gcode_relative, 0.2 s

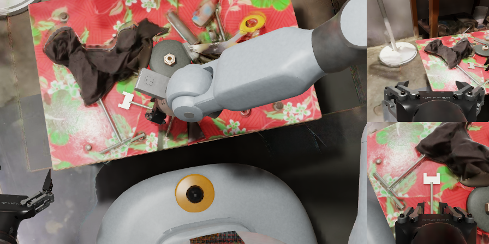R 410 63 12, 17 30 -94, 87 -49 0, 32. L 306 336 133, 80 -19 -57, -25 -97 -3, 102. Camera 147 35 1113, 19 -4 -98, -20 -98 0

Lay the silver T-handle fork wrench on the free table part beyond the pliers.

T1 G91 G1 X0.3 Y0.1 Z-0.8 A0.0 B0.0 C0.0 S0.0
